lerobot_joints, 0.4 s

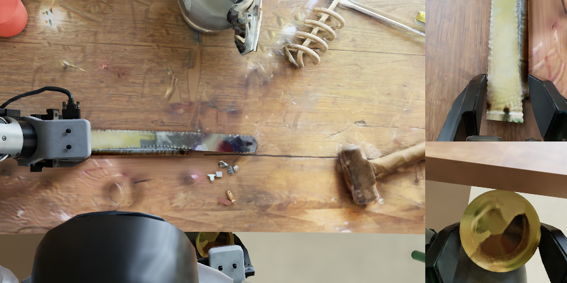R joints 51 -13 22 -8 -3 -14 -2, 30 -134 -54, 69 10 -72, 13 -99 0, 60. L joints -42 74 -62 -26 -32 22 -31, 182 76 11, 3 -63 -78, -100 -4 -1, 38. Camera 147 7 853, 5 -14 -99, 3 -99 15
{"right_j1.pos": 50.8, "right_j2.pos": -12.6, "right_j3.pos": 21.5, "right_j4.pos": -8.0, "right_j5.pos": -2.9, "right_j6.pos": -14.3, "right_j7.pos": -1.8, "right_grip.pos": 74, "left_j1.pos": -41.7, "left_j2.pos": 74.1, "left_j3.pos": -61.9, "left_j4.pos": -25.9, "left_j5.pos": -32.3, "left_j6.pos": 21.8, "left_j7.pos": -31.1, "left_grip.pos": 47}

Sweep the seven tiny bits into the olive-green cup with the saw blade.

{"right_j1.pos": 50.8, "right_j2.pos": -12.6, "right_j3.pos": 21.5, "right_j4.pos": -8.0, "right_j5.pos": -2.9, "right_j6.pos": -14.3, "right_j7.pos": -1.8, "right_grip.pos": 56, "left_j1.pos": -38.7, "left_j2.pos": 74.8, "left_j3.pos": -62.3, "left_j4.pos": -26.0, "left_j5.pos": -32.3, "left_j6.pos": 18.9, "left_j7.pos": -29.6, "left_grip.pos": 25}
